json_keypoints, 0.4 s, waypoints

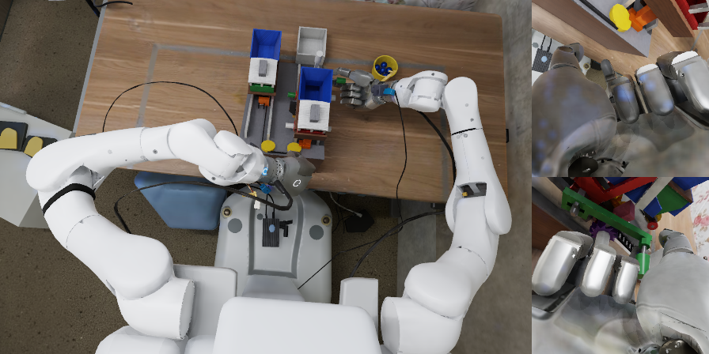R 600 -110 154, 22 97 -7, 15 4 99, 30, tips -62 -141 236, -58 -180 237, -29 -143 139, -8 -144 134, 11 -149 126. L 292 16 217, 56 13 -82, -2 -99 -17, 28, tips -64 148 220, -63 186 222, -33 153 124, -12 156 120, 8 161 112. Camera 107 43 1037, 20 2 -98, 8 -100 0
{"right": {"points": [573.5, -226.8, 162.3, 596.0, -111.0, 129.1, 603.7, -109.0, 178.2], "thumb": [-61.9, -140.8, 236.1], "index": [-58.4, -179.9, 236.7], "middle": [-29.1, -142.9, 139.1], "ring": [-8.3, -143.5, 134.2], "little": [11.3, -148.8, 126.0]}, "left": {"points": [224.9, 0.7, 315.4, 291.8, -8.1, 213.3, 293.0, 39.5, 221.4], "thumb": [-64.4, 147.7, 220.2], "index": [-63.1, 185.5, 221.5], "middle": [-32.9, 153.4, 123.6], "ring": [-11.7, 155.8, 120.1], "little": [8.2, 161.3, 112.3]}}

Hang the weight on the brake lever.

{"right": {"points": [553.3, -286.9, 163.7, 575.5, -171.3, 128.7, 583.5, -169.0, 180.3], "thumb": [-61.8, -141.0, 236.1], "index": [-58.3, -179.7, 236.7], "little": [11.3, -148.9, 126.0]}, "left": {"points": [224.8, 0.7, 315.4, 291.6, -9.0, 213.0, 292.8, 40.6, 221.5], "thumb": [-64.3, 148.5, 220.0], "index": [-62.8, 184.8, 221.4], "ring": [-11.7, 156.0, 119.8]}}
